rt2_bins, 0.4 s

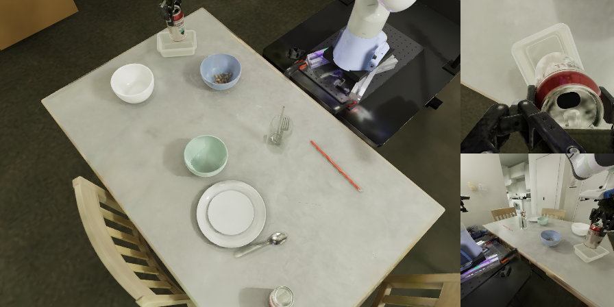R 433 -490 159, -2 2 -100, 86 51 -1, 66. Camera 933 394 994, -31 -36 -88, -76 65 0

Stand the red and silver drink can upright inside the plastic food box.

0 128 128 128 128 128 128 180
